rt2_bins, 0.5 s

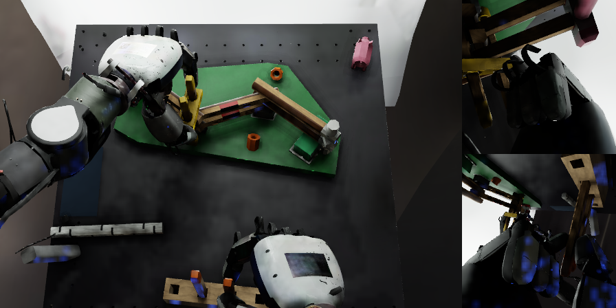R 277 -3 125, 15 93 -34, -99 16 0, 10, tips 41 88 63, 42 52 68, 23 74 2, 36 73 -13, 47 71 -29. L 536 44 94, -8 -73 -68, 100 -6 -5, 62, tips 33 -117 79, 30 -28 82, 25 -73 17, 41 -70 5, 56 -67 -8. Camera 153 -24 854, 38 1 -93, -4 -100 -3

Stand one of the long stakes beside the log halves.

0 127 129 140 128 128 129 255 128 128 128 128 128 128 128 128 128 128 128 128 128 128 128 129 128 138 128 128 128 70 128 128 128 128 128 128 128 128 128 128 128 128 128 128 128
